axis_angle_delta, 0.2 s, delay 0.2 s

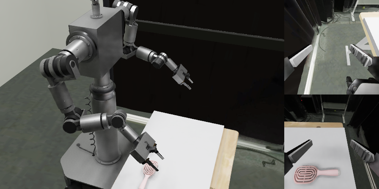R 535 -439 216, 75 -4 -66, -1 -100 4, 78. L 495 452 127, 72 5 -69, 4 -100 -4, 78. Base. Head 0 41. Camera 835 -1499 1376, -28 77 -56, 94 34 0

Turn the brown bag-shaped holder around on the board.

right position: 0.0 0.0 0.0
left gripper: 7.7
base: 1.9 -0.3 0.0
